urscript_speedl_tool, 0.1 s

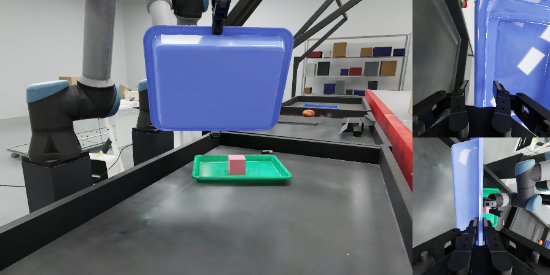R 23 -97 617, -6 81 58, -4 -58 81, 7. L 25 136 738, 6 6 -100, 1 -100 -6, 40. Camera 370, 0 23 97, 100 0 0

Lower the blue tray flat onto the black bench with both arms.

speedl(in_tool([0.000, 0.000, 0.000, 0.00, 0.00, 0.00]), a=5) # right
rq_move(255) # right
speedl(in_tool([-0.010, -0.002, 0.015, 0.00, 0.00, 0.00]), a=5) # left
rq_move(134) # left
